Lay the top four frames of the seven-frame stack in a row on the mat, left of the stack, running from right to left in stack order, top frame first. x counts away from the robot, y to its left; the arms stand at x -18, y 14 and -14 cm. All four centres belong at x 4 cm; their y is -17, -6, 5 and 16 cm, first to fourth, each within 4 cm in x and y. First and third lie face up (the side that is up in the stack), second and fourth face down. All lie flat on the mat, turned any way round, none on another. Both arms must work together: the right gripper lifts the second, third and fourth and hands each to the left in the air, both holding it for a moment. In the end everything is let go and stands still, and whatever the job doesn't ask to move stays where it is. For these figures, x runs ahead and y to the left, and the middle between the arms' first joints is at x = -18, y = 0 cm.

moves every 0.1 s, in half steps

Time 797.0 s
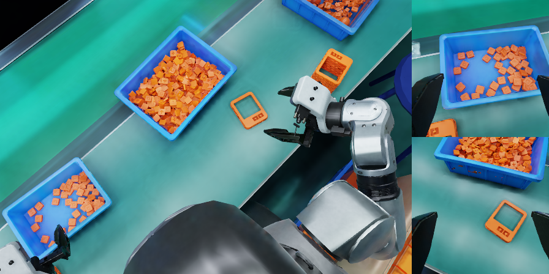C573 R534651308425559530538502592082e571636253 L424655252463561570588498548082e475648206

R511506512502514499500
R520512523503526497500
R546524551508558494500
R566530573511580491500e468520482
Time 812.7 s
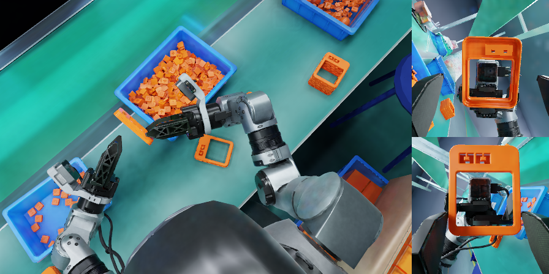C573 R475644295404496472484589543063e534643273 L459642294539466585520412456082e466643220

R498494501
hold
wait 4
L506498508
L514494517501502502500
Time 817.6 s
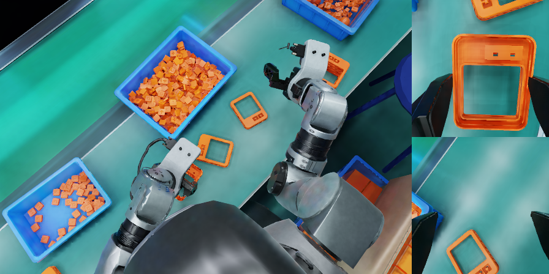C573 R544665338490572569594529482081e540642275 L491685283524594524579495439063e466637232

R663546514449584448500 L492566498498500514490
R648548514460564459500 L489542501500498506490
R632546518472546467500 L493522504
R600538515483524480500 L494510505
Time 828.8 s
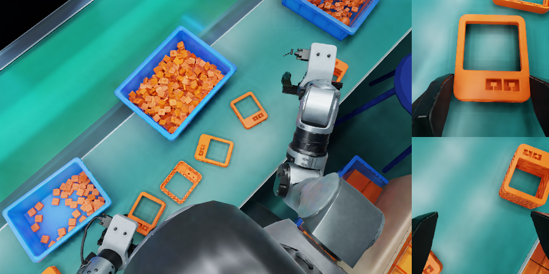C573 R557670336516578560596500473081e542642275 L467689259532572561589499454063e463637189

R596540534482578505500 L503508488496500499520
R591542539487556502500 L503508490496500499520
R569536535492526498500 L501508490496500499514
R540524533496508499500 L501508490
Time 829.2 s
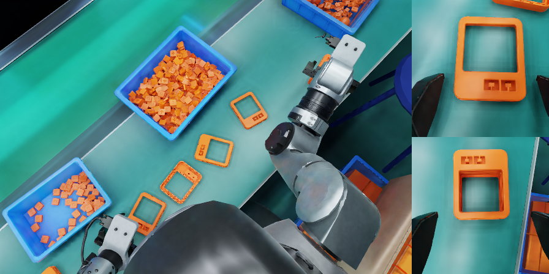C573 R572677342532584544582499443081e539635287 L467690259532573561589498454081e463637188

R514510523 L500506492
R501498519 L499502496
R496492513
R498488514503496497500
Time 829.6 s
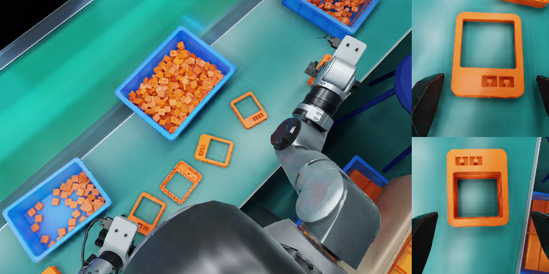C573 R573679343532584543582499443081e541634289 L467690258533573560589498454081e464637188

R498486514505496497500
R498486514505496497500
R497488512503496497500
R498494508
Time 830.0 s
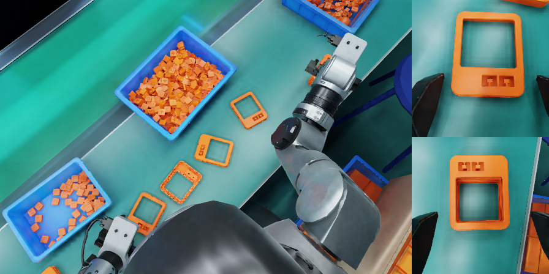C573 R573678344532583545582498443081e541634289 L467690258533573560589498454081e463637188

R498496506
R497498503
hold
hold
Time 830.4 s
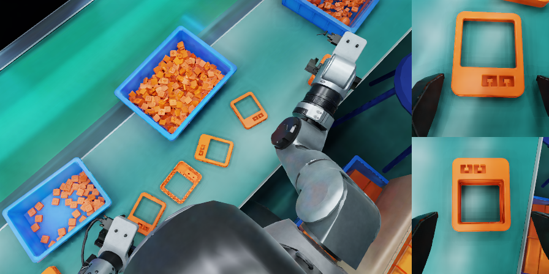C573 R573678344532583545583498444081e541634289 L467690258533573560589498454081e463637188

hold
R498512499
R498524499
R498538501
R499546498
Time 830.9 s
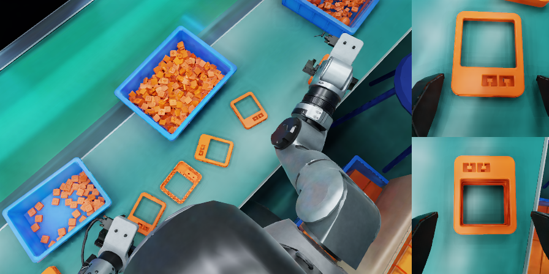C573 R572681345532583546583499444081e541634289 L467690258533573560589498454081e463637188

R499536496
R501522496
R503510497
R502508494
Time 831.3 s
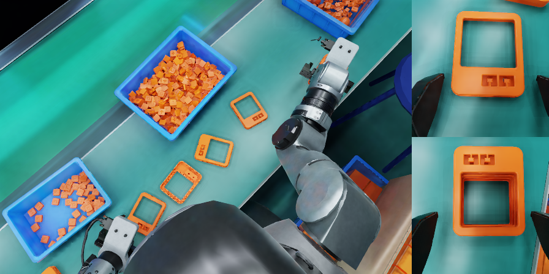C573 R572684345532583546583499444081e541634288 L467690258533573560589498454081e463637188

R504504495
R506504495
R506504495500502500472
R503504497500500500472
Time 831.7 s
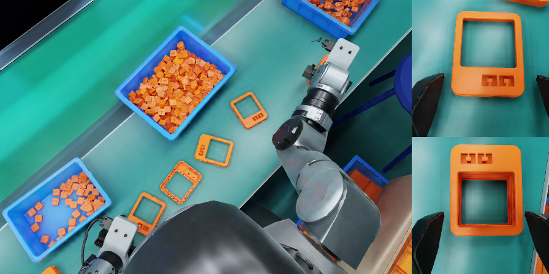C573 R572685345532583545583499444067e541634288 L467690258533573560589498454081e463637188

R501502498500500500483
R499502498500500500491
R499502498500500500491
R500500500500500500491
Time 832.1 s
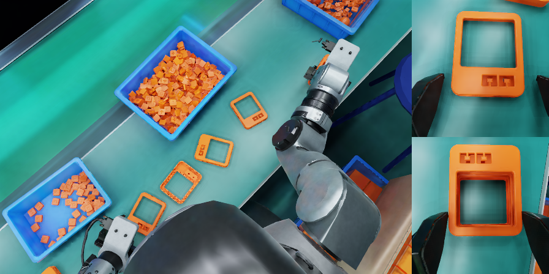C573 R572685345533583546583498444063e541634288 L467690258533573560589498454081e463637188

R500492500 L500488500
R500482500 L500476500
R485462494505490506490 L500446513504496487500
R467446492509482511490 L503424526508492471500
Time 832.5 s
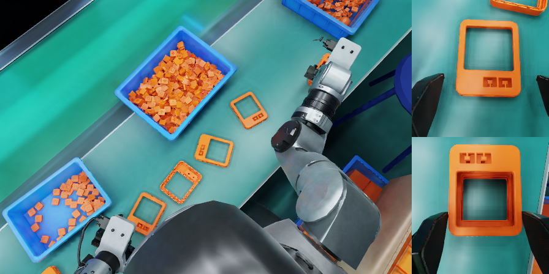C573 R571682344529583547584502446063e541636286 L467685259534572560589495455081e462636188

R428442477519460526490 L500408550515486440500
R397442468528444539490 L496400572523482415500
R362446458537426550490 L492400585526476395500
R342440462545418559490 L490400585527476387500
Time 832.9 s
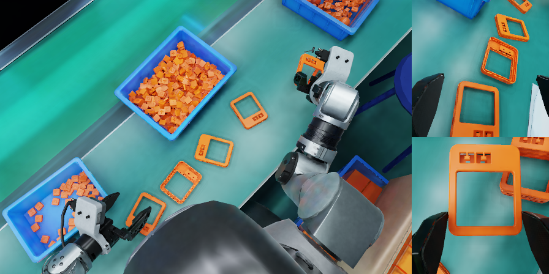C573 R556674336492577563593528477063e544642275 L465668271555541573582459461081e461639197

R335442458546416563490 L487400586528474383500
R336442454546416563490 L486400585528476383500
R342442450538420561490 L484402583527476387500
R348442443531422559490 L483406580527478391500
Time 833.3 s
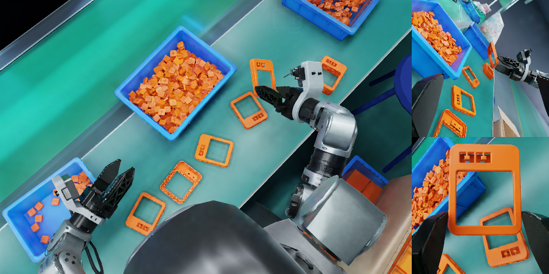C573 R530665327437549561575559530063e548645263 L462651287554490584546420461081e462642211

R354442435513428554490 L487426561521482414500
R360446424497434547490 L487446544516486438500
R364448417486436542490 L491468522509494469500
R366446415481436538490 L498480514506498485500
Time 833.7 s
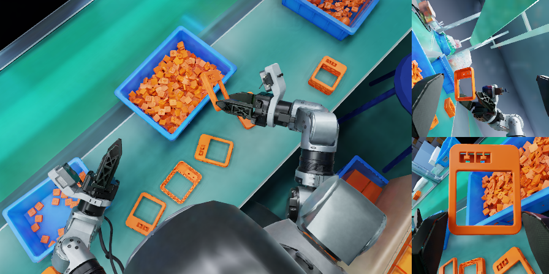C573 R507656315408527529539575553063e546645264 L459643293539468586521412458081e465643218

R367446413479436538490 L502488507
R369450412475436536490 L503488505
R377452414475438534490 L505490506
R384456418478442533490 L507490504
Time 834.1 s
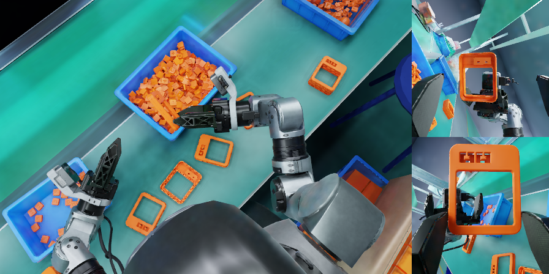C573 R485647301401508491502586551063e540644270 L458643293538467586520412457081e465643218

R412466439482456526490 L505492504
R436476454486468519490 L505494504
R467486476493484510490 L503496503
R485490487496492507490e500498506
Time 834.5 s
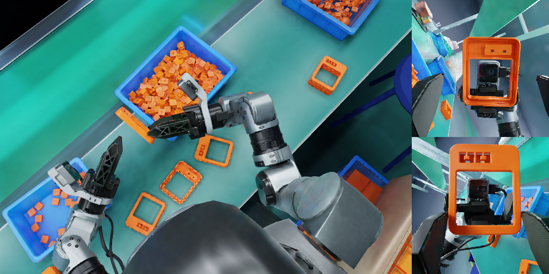C573 R475644295404498474486589544063e534643273 L459642294539466586520412456081e465643219

R495490496498498506490e505500504
R496490499
R496492499
R498494499
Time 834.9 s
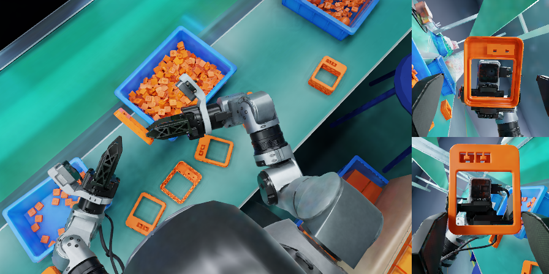C573 R475644295404497473485589543063e535643273 L459642294539466586520412456081e465643219

R498494499
R498496499
hold
hold
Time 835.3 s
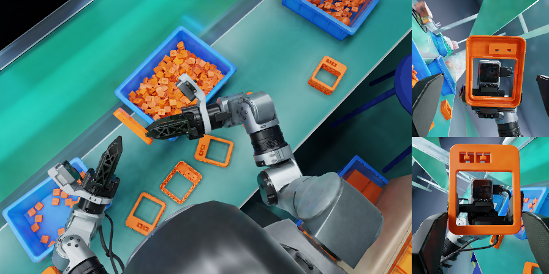C573 R475643294404496473484589543063e535643273 L459642294539466586520412456081e465643219

hold
L507496506
L514492515499502502500
L524486526
